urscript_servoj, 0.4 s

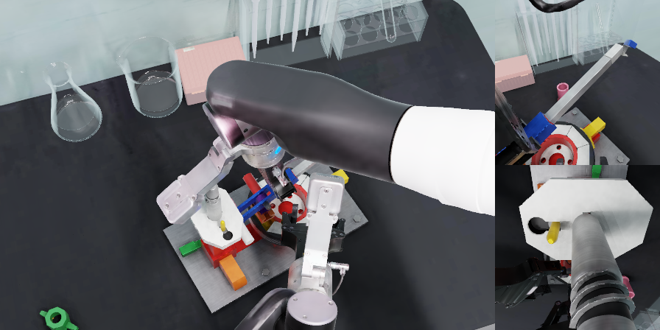R joints 108 1 -129 -61 38 32 68, 495 -47 154, 5 -16 -99, 95 31 -1, 18. L joints -21 3 55 -93 -43 38 46, 459 -98 90, 77 -29 -57, -35 -94 0, 48. Camera 93 86 1089, 42 -10 -90, -23 -97 0
servoj([1.8810, 0.0223, -2.2439, -1.0732, 0.6583, 0.5505, 1.1933]) # right
rq_move(188) # right
servoj([-0.3618, 0.0470, 0.9574, -1.6295, -0.7420, 0.6647, 0.8110]) # left
rq_move(79) # left

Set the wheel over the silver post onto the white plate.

rq_move(255) # right
servoj([-0.3756, 0.0351, 0.9586, -1.5996, -0.7404, 0.6560, 0.8049]) # left
rq_move(77) # left
